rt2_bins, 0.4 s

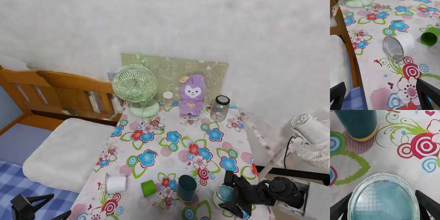R 401 -162 43, 26 58 -77, 91 -42 -1, 76. L 337 388 124, 76 -49 -42, -54 -84 0, 89. Base. Camera 158 60 683, 75 0 -66, 0 -100 1

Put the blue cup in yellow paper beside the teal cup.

0 123 118 143 128 128 127 0 128 128 128 128 128 128 0 128 128 128
